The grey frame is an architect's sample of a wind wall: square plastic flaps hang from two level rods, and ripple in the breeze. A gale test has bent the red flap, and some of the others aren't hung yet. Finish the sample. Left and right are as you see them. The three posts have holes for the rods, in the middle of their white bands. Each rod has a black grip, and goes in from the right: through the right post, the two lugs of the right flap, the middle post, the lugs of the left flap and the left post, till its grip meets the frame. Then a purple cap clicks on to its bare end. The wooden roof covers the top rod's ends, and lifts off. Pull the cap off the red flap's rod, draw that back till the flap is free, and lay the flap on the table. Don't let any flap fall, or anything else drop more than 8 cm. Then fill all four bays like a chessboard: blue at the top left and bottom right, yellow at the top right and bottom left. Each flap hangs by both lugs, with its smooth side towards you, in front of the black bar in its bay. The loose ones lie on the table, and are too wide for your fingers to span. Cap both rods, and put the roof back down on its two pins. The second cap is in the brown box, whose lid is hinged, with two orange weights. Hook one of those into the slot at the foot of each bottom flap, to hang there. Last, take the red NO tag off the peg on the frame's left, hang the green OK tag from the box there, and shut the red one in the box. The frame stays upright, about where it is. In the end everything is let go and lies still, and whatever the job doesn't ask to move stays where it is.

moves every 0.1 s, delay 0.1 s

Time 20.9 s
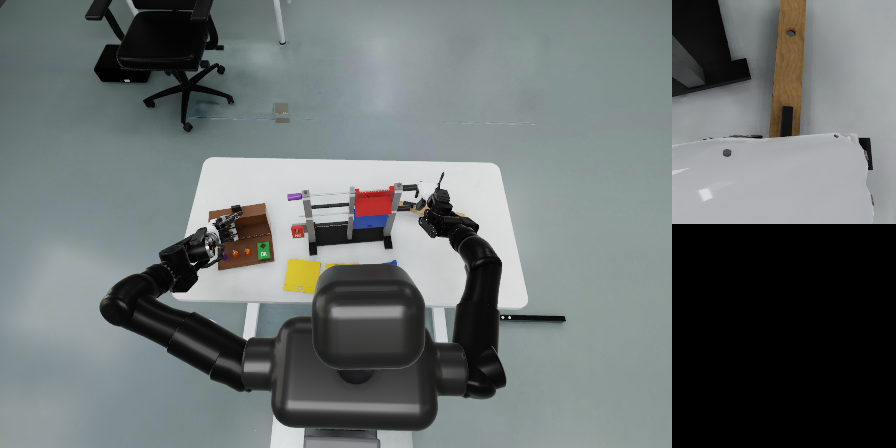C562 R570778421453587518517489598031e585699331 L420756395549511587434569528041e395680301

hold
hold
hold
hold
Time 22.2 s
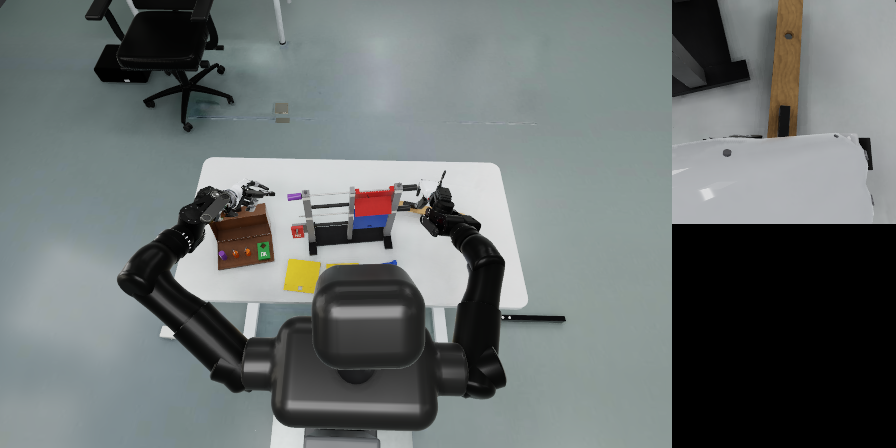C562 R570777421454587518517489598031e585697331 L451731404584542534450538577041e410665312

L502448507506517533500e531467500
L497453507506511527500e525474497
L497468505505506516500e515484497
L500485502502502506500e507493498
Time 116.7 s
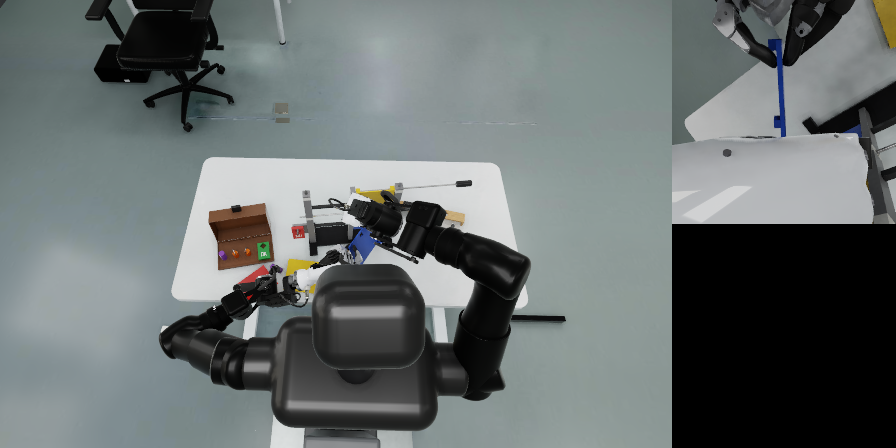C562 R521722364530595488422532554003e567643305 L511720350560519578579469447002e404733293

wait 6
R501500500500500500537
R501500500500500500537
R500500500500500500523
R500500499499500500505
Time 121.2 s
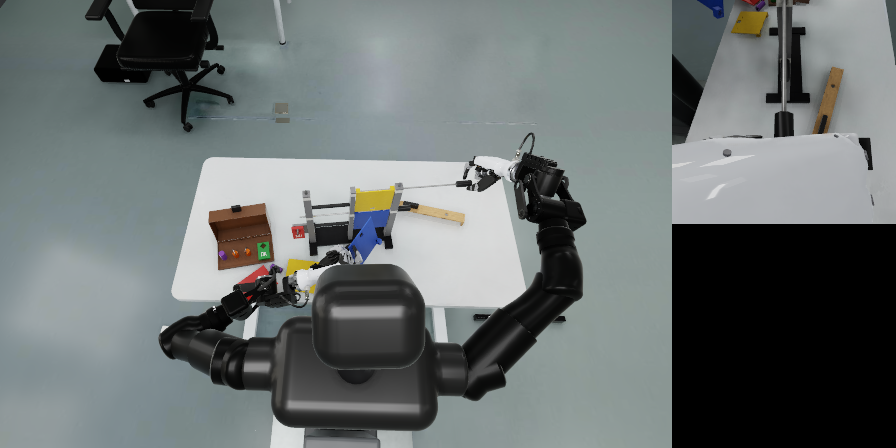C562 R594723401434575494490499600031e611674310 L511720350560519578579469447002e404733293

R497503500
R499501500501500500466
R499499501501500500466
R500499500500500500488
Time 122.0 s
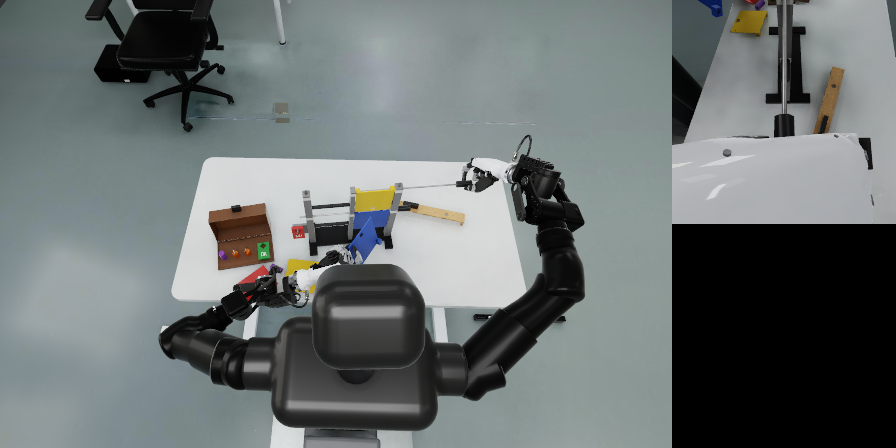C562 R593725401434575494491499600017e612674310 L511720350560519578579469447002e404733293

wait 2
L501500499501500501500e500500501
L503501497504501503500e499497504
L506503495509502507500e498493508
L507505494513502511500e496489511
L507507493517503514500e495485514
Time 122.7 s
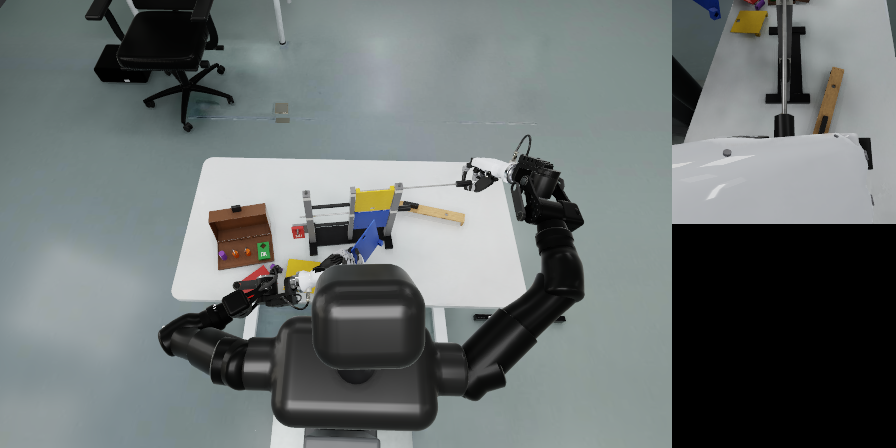C562 R593725401434575494490499600017e612674310 L513721348561517578579479443002e404731295

L507508491522504515500e494481516
L505510493525504517500e494477518
L502511496528504519500e494474518
L499512498531505521500e494471517
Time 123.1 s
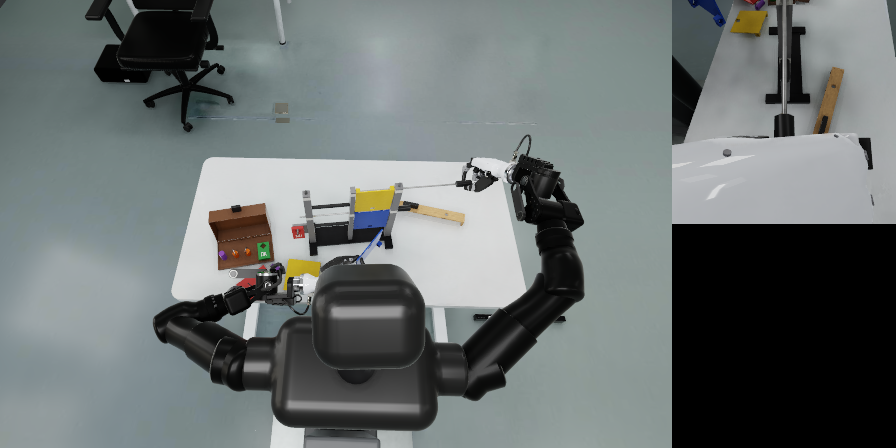C562 R593724401434575494490499600017e612674310 L516726343563507578576516437002e402724301

L496512500533506521500e494468516
L492512504535505521500e494466514
L488510509536505520500e495464511
L485508513536506520500e495464508
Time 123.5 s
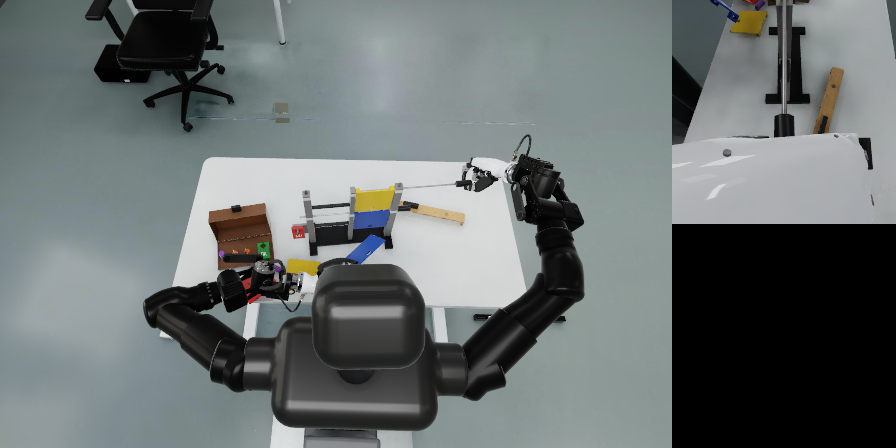C562 R593724401434575494490499600017e612674310 L515733343570493571558565450002e400712307

L481505517536506520500e495464505
L478503520536505519500e495464502
L477499521535505518500e496466498
L477495522533505517500e496468496
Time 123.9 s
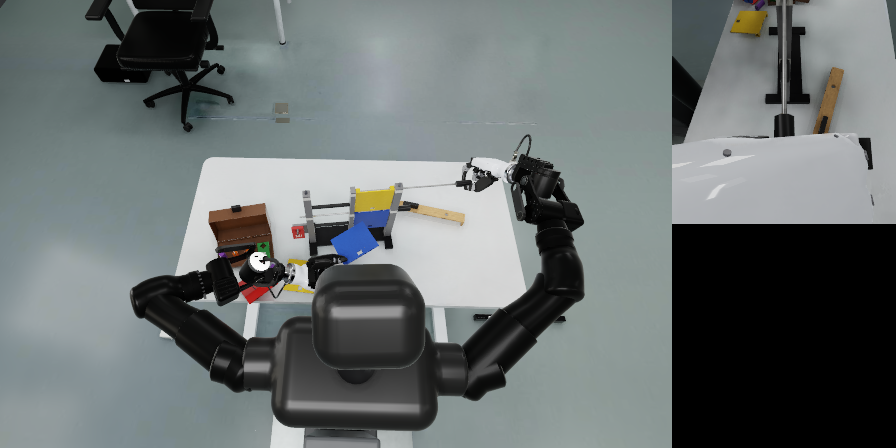C562 R593724401434575495490499600017e612674310 L506738349581482555527596492002e398697309

L477493522531505517500e497471494
L477490521529505515500e497474492
L478489519525505513500e497478491
L480488518522504512500e497481491
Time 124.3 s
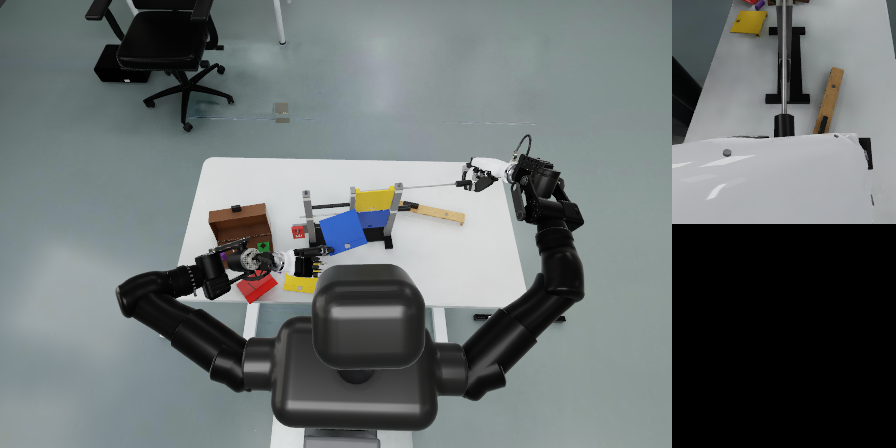C562 R593724401434575495490499600017e612674310 L497737355589482542507596525002e397688307

L483489516519503510500e498485491
L486490513515502508500e498488492
L490492509511501506500e498492494
L494494505507501503500e499495496
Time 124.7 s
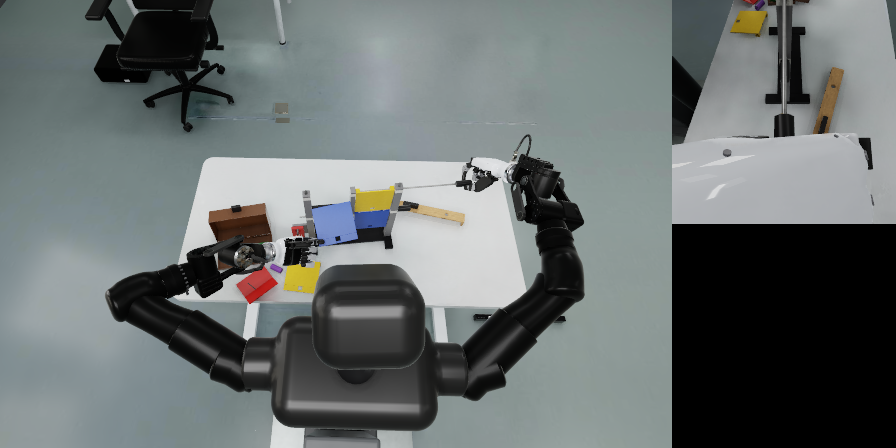C562 R593724401434575495490499600017e612674310 L491735360593486535495588547002e396682304

L497497502503500501500e499498498
L499498502
L500498501
hold
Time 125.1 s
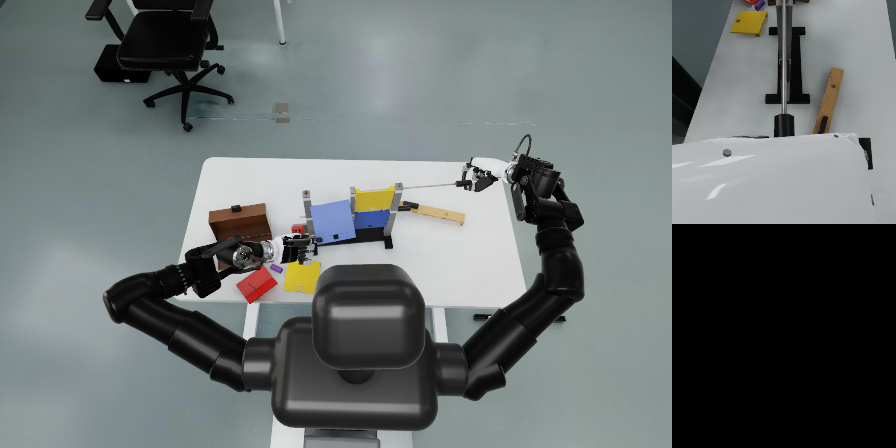C562 R593724401434575495490499600017e612674310 L490734361593487534494586550002e396681303

hold
hold
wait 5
R501500500 L499500504
R502500500 L499500508
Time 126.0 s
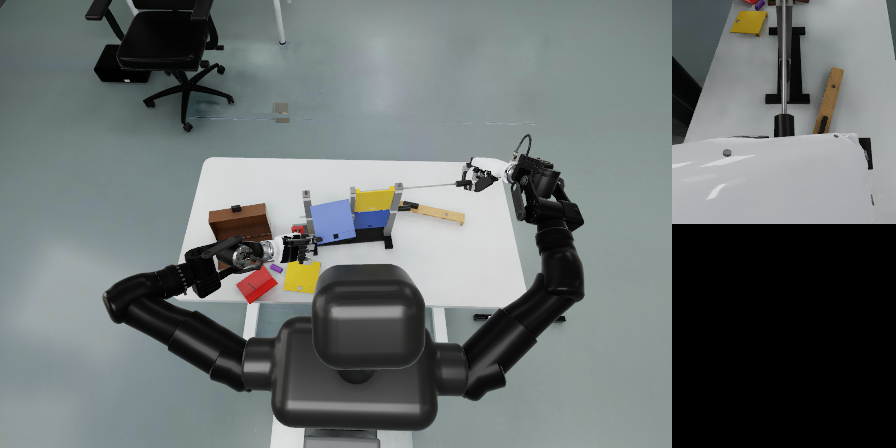C562 R593724401434575495491499600017e612674310 L490733361593487534494586551002e396681303

R502500499 L500500510
R501500499 L501500508
R502500499500500499490 L503500506
R502500500 L505500504
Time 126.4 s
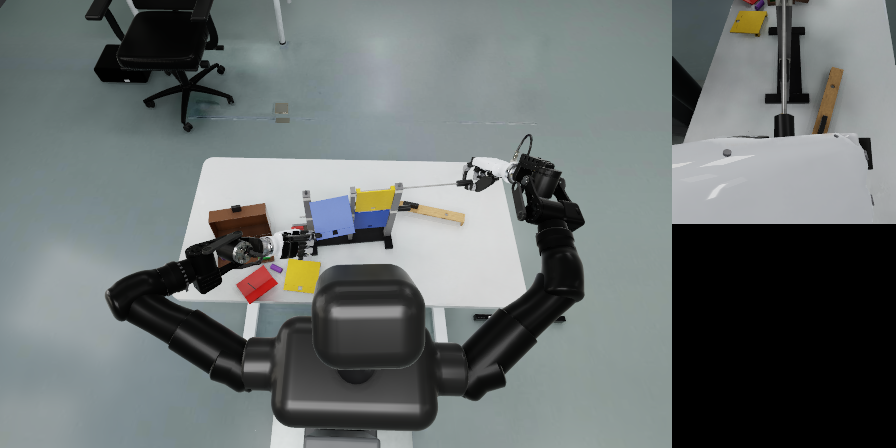C562 R593724401434575495491499600017e612674310 L490734365593487534494586551002e397681305

L504499503500502501500
L502499504500503502500
L499498505500504502500
L498498505500504502500
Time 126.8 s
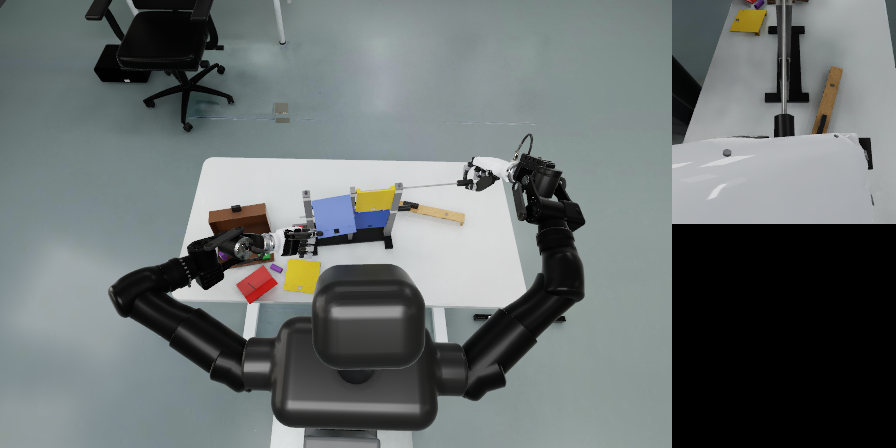C562 R593724401434575495491498600017e612674310 L490734366595489530494586551002e398681307

L497499505501503502500
L498499504500503502500
L498499503500503501500
L498499504500503501500
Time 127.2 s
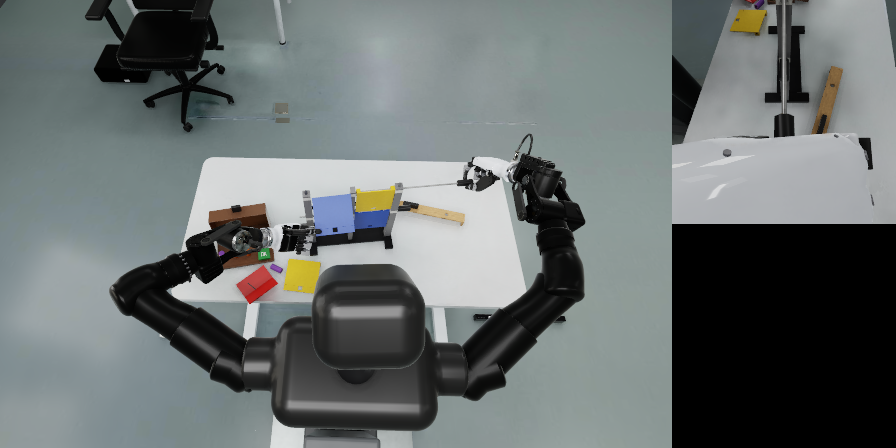C562 R593724401434575495491498600017e612674310 L489733367596491527494586551002e398681307

L498500502
L499500503
L499501504e504492503
L499501505e505492504
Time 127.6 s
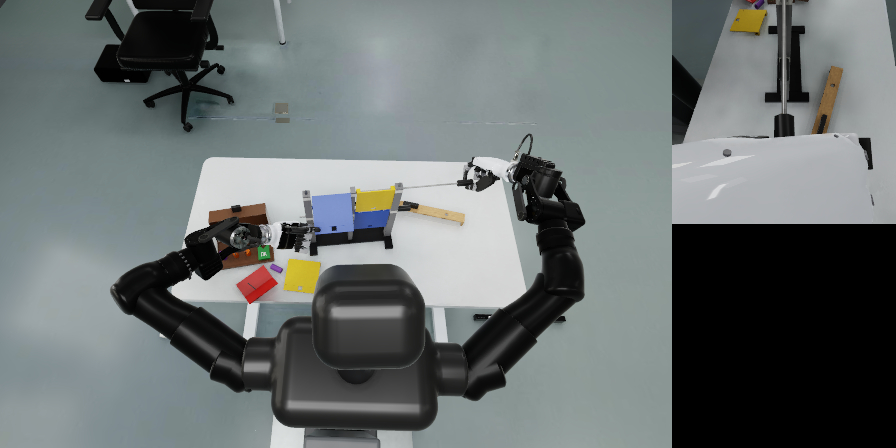C562 R593724401434575495490498600017e612674310 L488734368596492525494586551002e399680308

L502494505
L501497504
L500500504
L499500504
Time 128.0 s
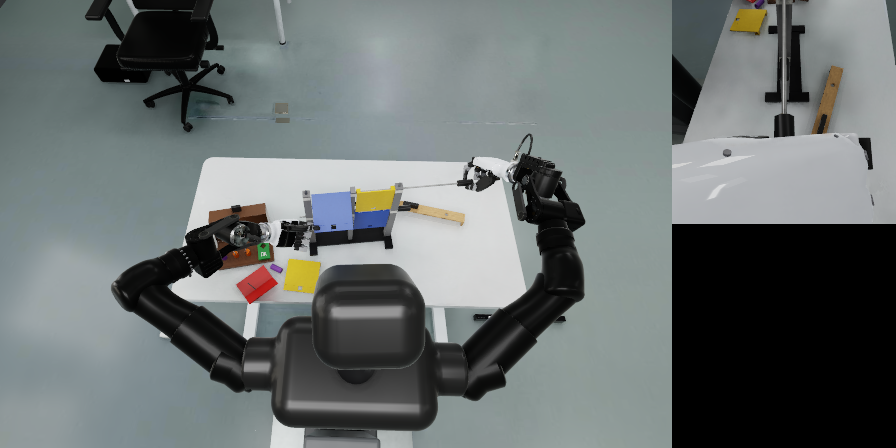C562 R593724401435575495491499600017e612674310 L488733370597492525494585552002e400678309

L499501503
hold
Le503495501
Le502495501
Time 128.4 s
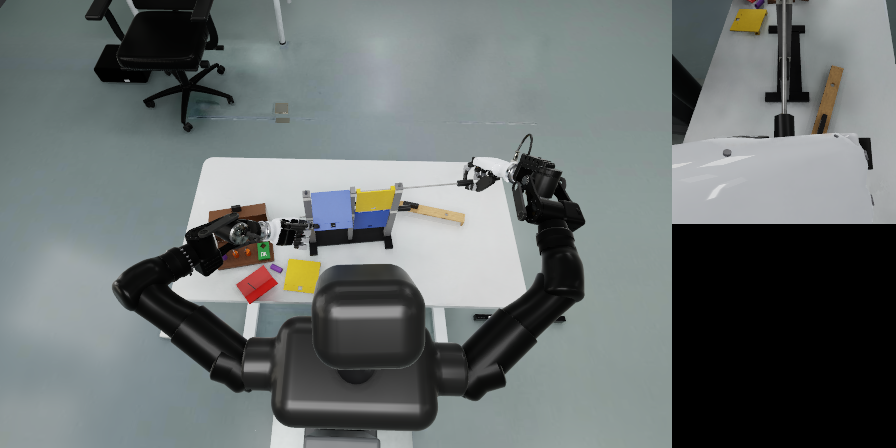C562 R593724401435575495491499600017e612674310 L488733371596492525494586551002e400678309

L502496501
L501498501
hold
hold
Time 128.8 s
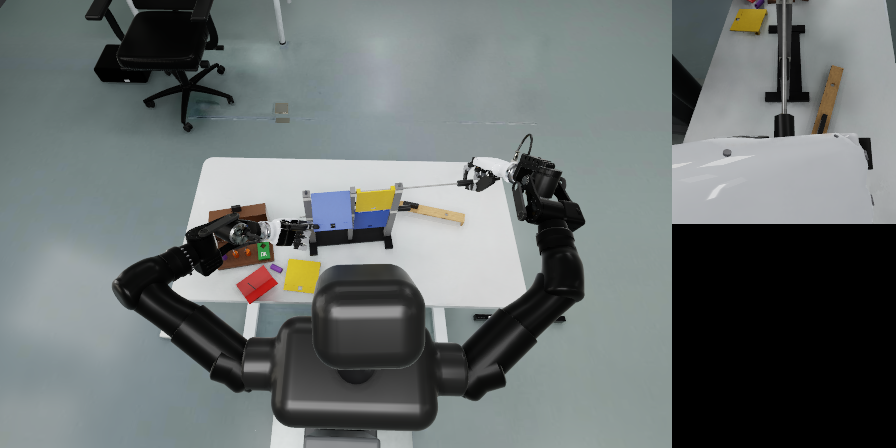C562 R593724401435575495491499600017e612674310 L488733371597492525494586551002e401677309

hold
L501499501
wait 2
R496499499
R492499499
R490499499
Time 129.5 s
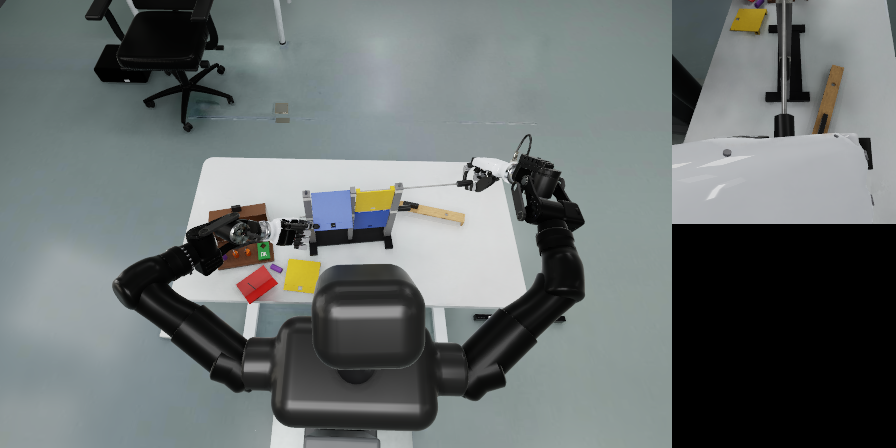C562 R592724401435576495491499600017e612673310 L488733371597492525494586551002e401677310

R489498499
R487498499
R485498499
R483498499 Le503493500
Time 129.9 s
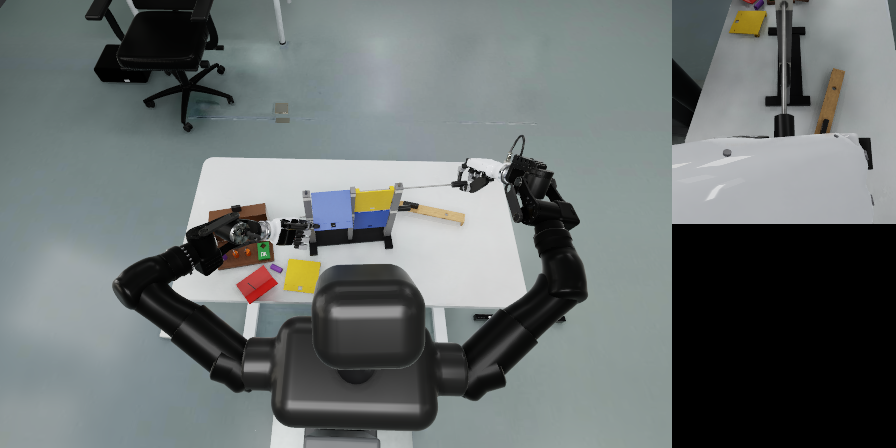C562 R589725401435576495491499600017e612673309 L488733371597492525494586551002e401677310

R488498499 Le503493501
R487498499 L501498500
R485498499
R482498498
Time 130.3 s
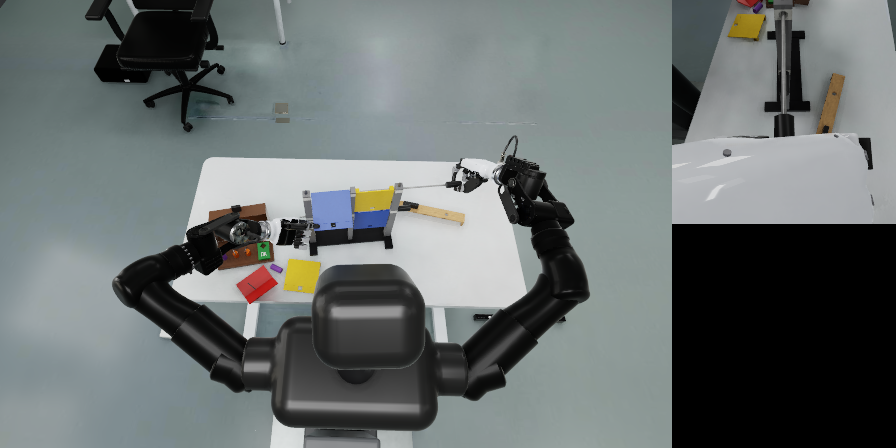C562 R584725400435576495491499600017e612672309 L488733371597492525494586551002e402676310

R482498498
R482498498
R482498499
R484498499
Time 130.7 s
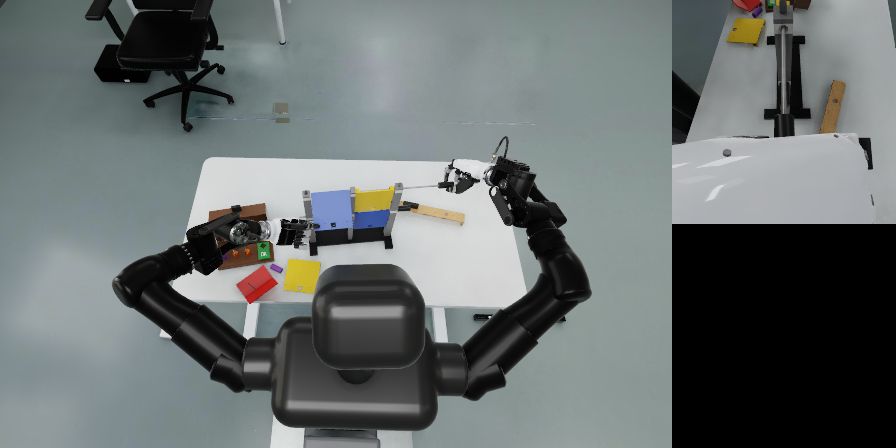C562 R579725400435576495492499600017e611671309 L488733371597492525494586551002e402675310

R484498499
R483498498 Le503494501
R482498498 Le503494501
R482498498 L502497501
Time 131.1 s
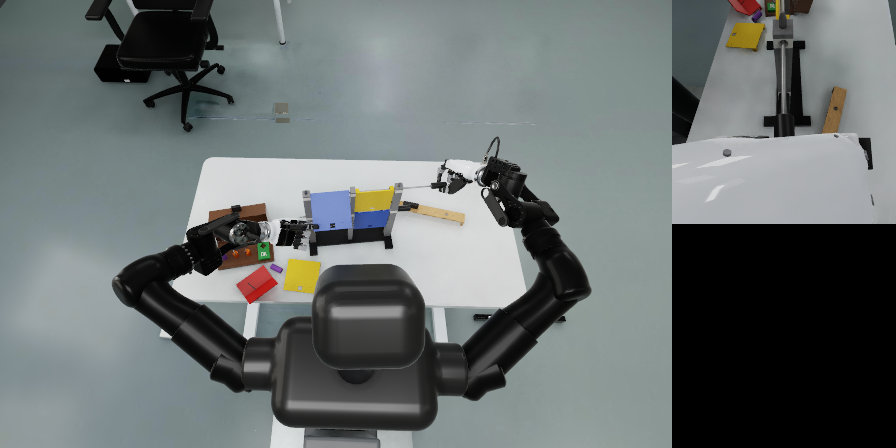C562 R573724399435576495491499600017e610670309 L488733371596492525494586551002e402675310

R481498498
R486498499
R487498499
R487498499
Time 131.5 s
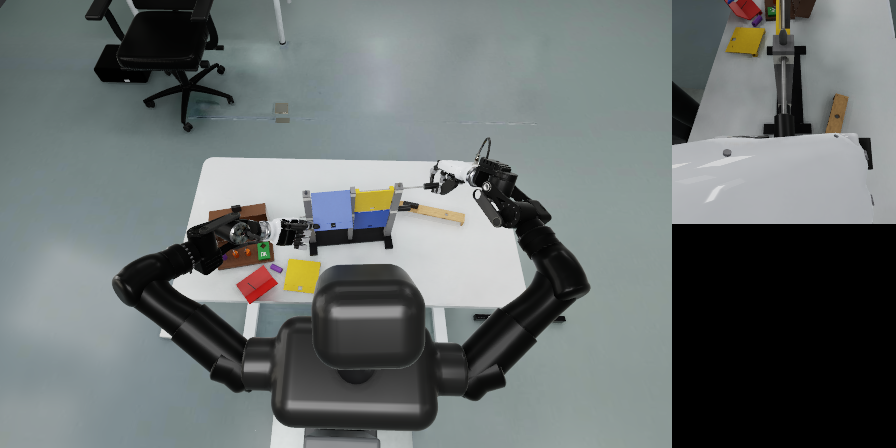C562 R568724399435576495491499600017e609670310 L488733371597492525494586551002e402674310

R485498499
R485498498
R490498499
R491498499
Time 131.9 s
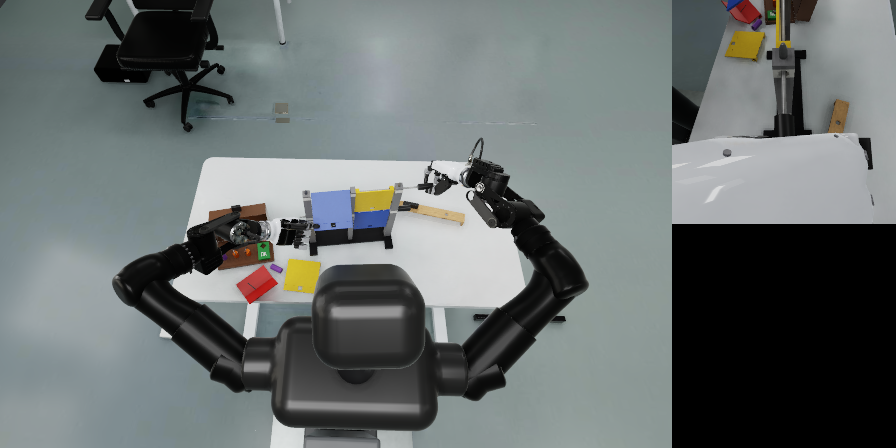C562 R564724398435576495491499600017e608669311 L488733371597492525494586551002e402674310

R489498499
R488498499
R489498499
R489498499 Le503494500
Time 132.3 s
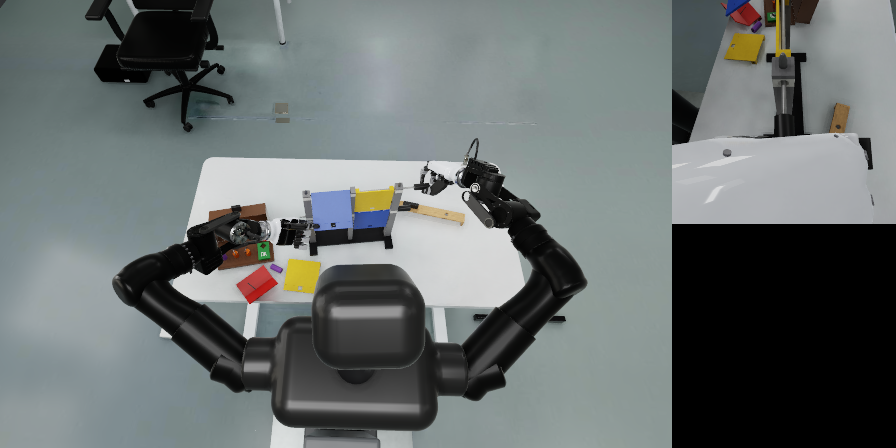C562 R561724398435576495491499600017e607669311 L488733371597492525494586551002e403674310

R492498499 Le503494500
R492498499 L501498500
R492499499
R492499499
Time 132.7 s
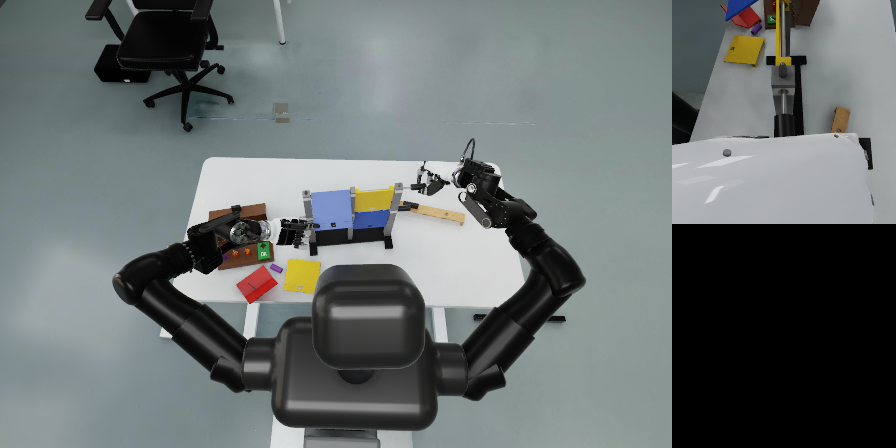C562 R559724398435576495491499600017e607669312 L488733371597492525494586551002e403673310

R493498499
R492498499
R492498499
R493498499
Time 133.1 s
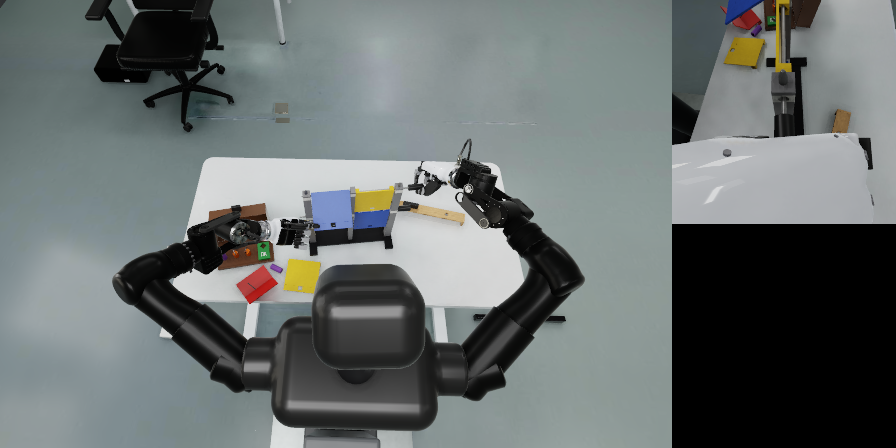C562 R557724398435576495491499600017e606668312 L488733371597492525494586551002e403673310

R493498499
R493498499
R493498499
R493498499
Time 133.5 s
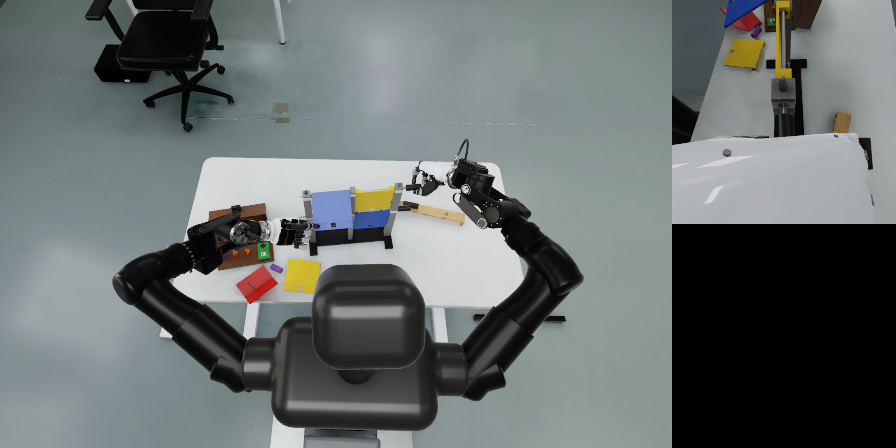C562 R555724398435576495491499600017e606668313 L488733371597492525494586551002e403673310

R492498499
R493498499
R495498499
R496498499
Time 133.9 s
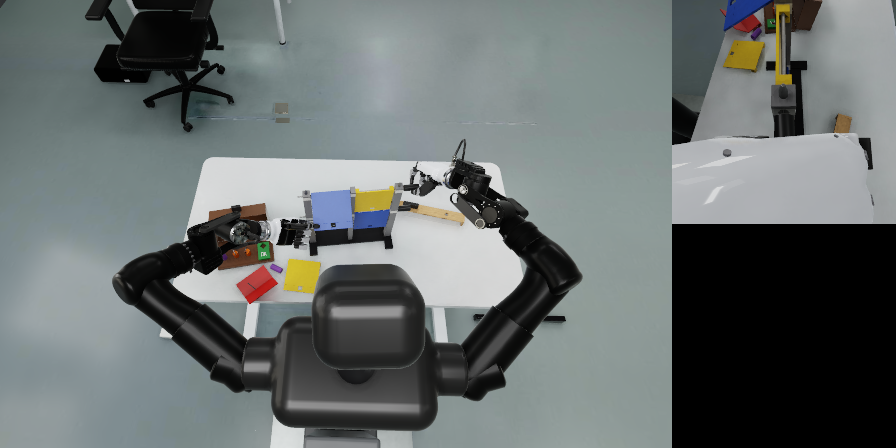C562 R554724397435576495491499600017e605668313 L488733371597492525494586551002e403673310

R497498499
R497498500
R497498500
R497498500
R497498499
R498498499
R498499499
R498499500
R498498500
R498498500
R498499499
R499499499
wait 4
L500505502507500500500
L499511505513500501500
L499508503508500500500
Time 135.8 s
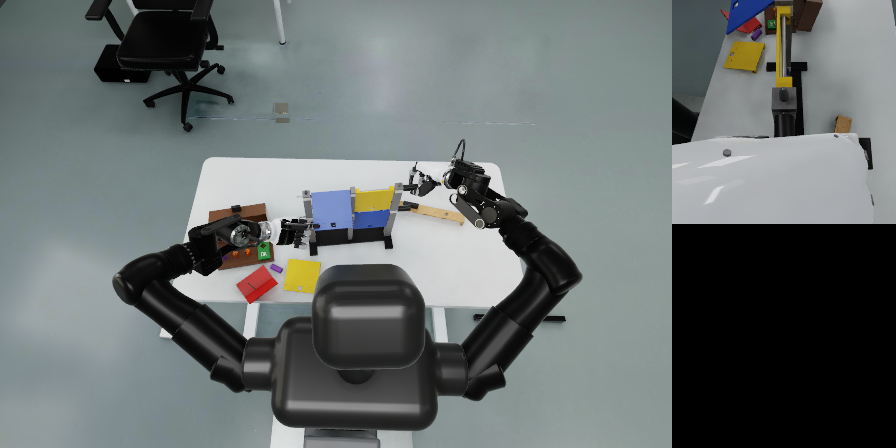C562 R553724397435576495491499600017e605668313 L488735372597490523494580560002e403674310

L500508503508500500500
L500510506512500501500
L500508503507500501500
L500507503507500501500
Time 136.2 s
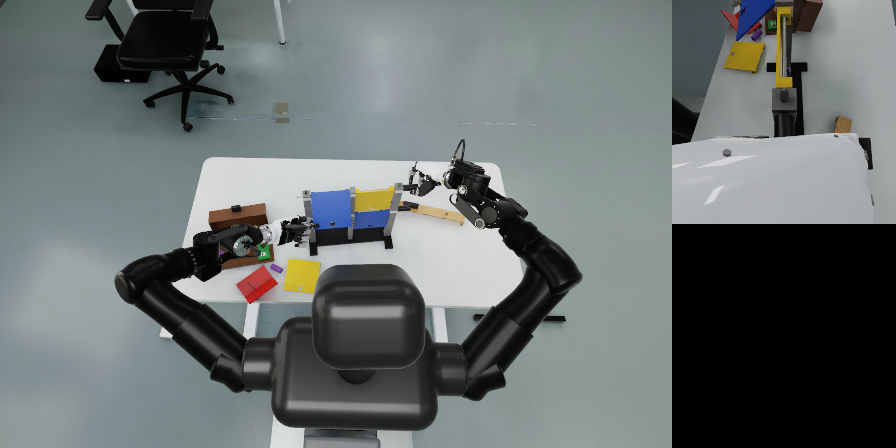C562 R553724397435576495491499600017e605668313 L487737374597488522493572569002e403676311

L500508505511500501500
L501508503508500500500
L501505501
L500503500
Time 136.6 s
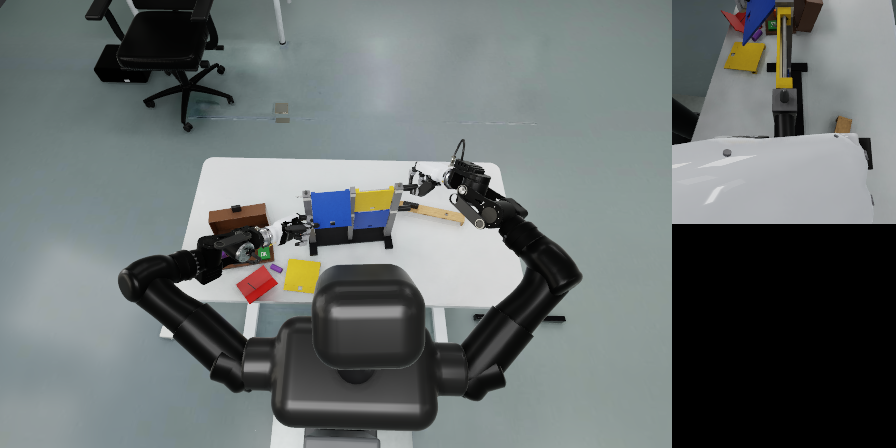C562 R553724397435576495491499600017e605668313 L487739376597487521492564577002e403678312

L500502500500500500528
L500501500500500500528
L500501500500500500517
L500501500500500500505
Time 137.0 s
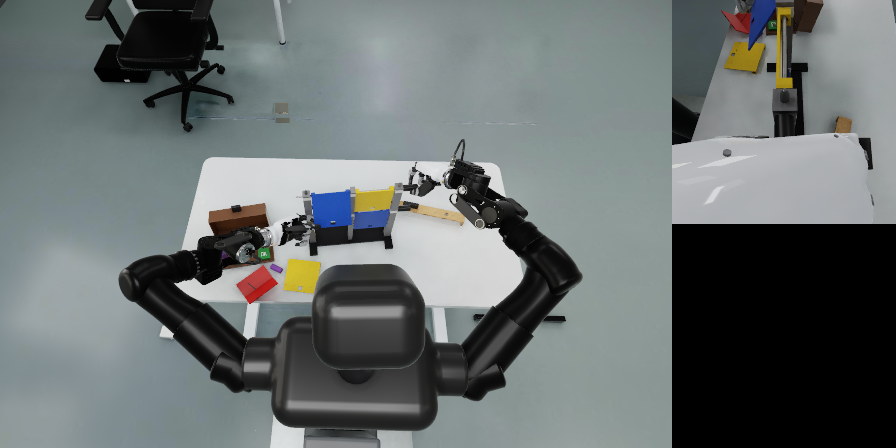C562 R553724397435576495491499600017e605668313 L487739376597487521493563577021e403678312

hold
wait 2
L497503498
L495504496
L494503495
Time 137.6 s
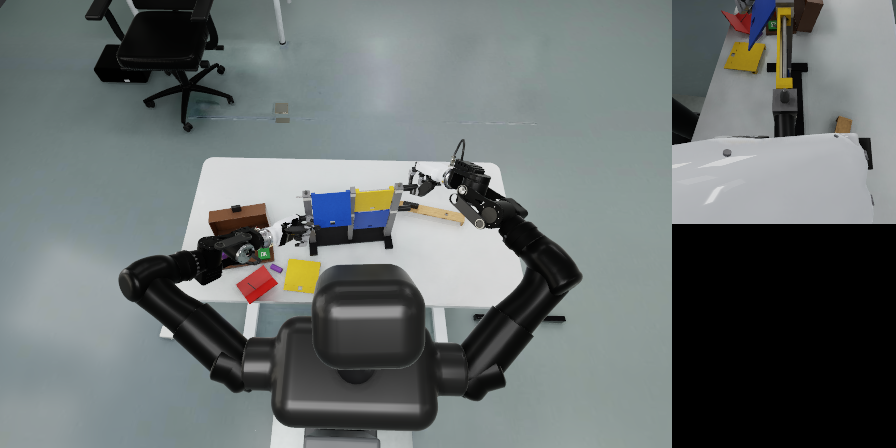C562 R553724397435576495491499600017e605668313 L487740375597487520493563577022e403678312

L495502495
L495502496
L496502497
L496502497
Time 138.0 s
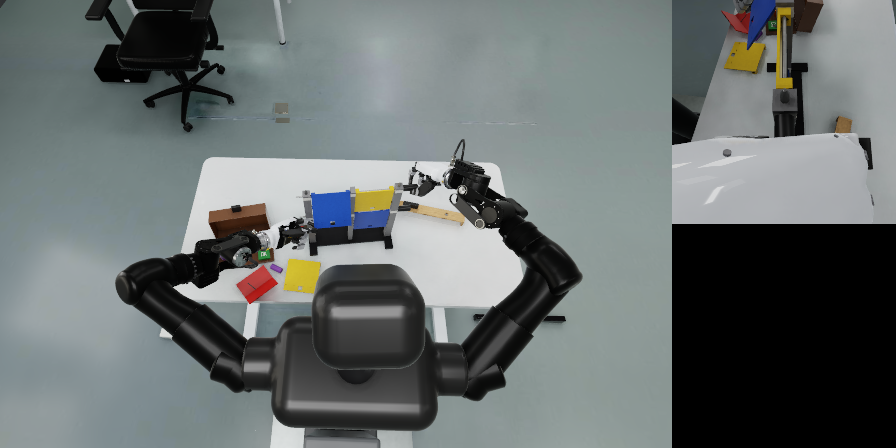C562 R553724397435576495491499600017e605668313 L485741373597487520492563577022e401678310

L497498493500500500512
L498494489500500500512
L498492489500499500508
L498495494
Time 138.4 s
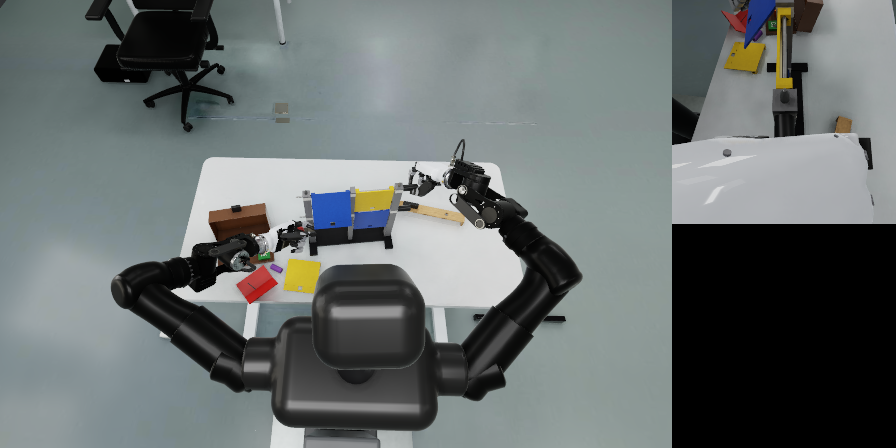C562 R553724397435576495491499600017e605668313 L484740370597487521492564577031e400678308

L499498498
hold
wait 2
L499500501501500501500e500499500
L497504501502501503500e501500501
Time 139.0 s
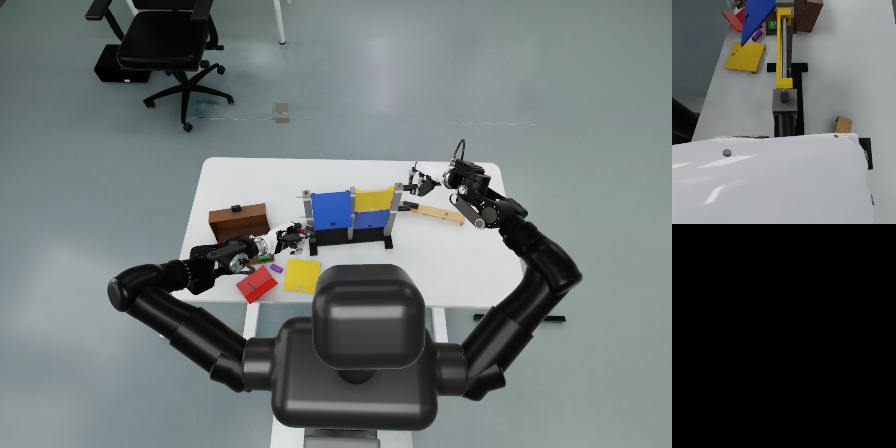C562 R553724397435576495491499600017e605668313 L484740369597487521492563577031e399677307

L495509502503502506500e501501502
L491515503505503508500e501502503
L489520503507504511500e502502504
L486524503508505513500e503502505
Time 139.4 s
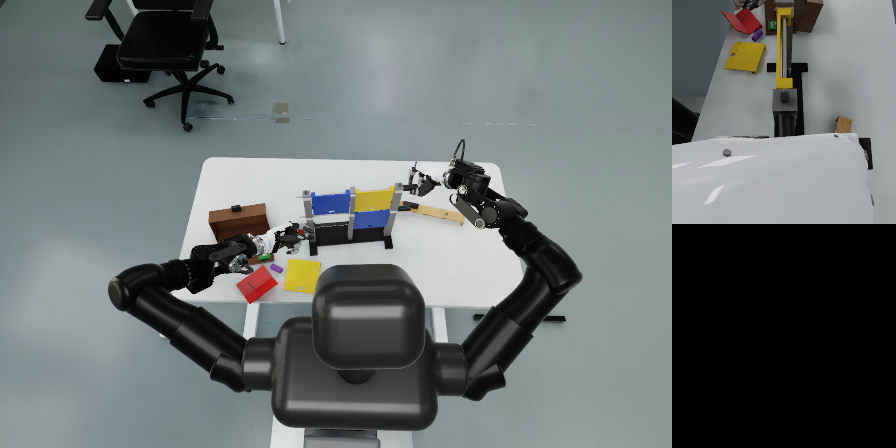C562 R553724397435576495491499600017e605668313 L481744370599495517489558581031e399677308

L484526504509507514500e503503505
L482528504510508516500e503504506
L480530503511508518500e503504506
L479530502511510518500e503504506
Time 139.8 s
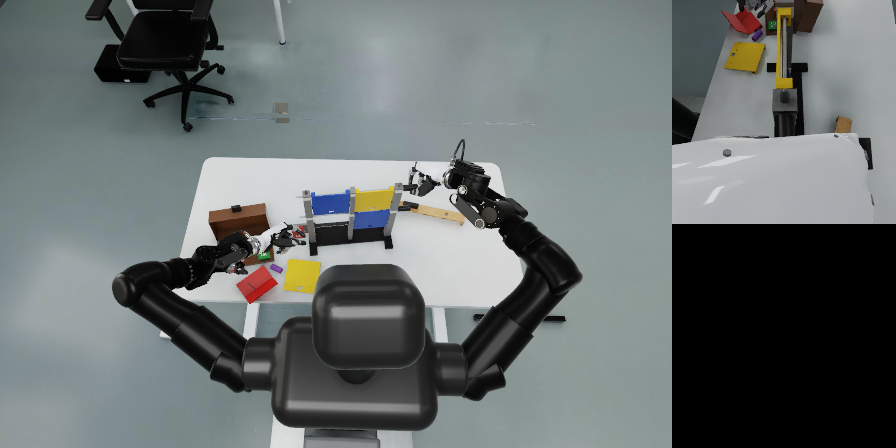C562 R553724397435576495491499600017e605668313 L473756371598520505487540591031e401679310

L478530502511511518500e504504507
L477530502512512519500e504505507
L478529501512514519500e504505507
L478529499511515518500e504505507
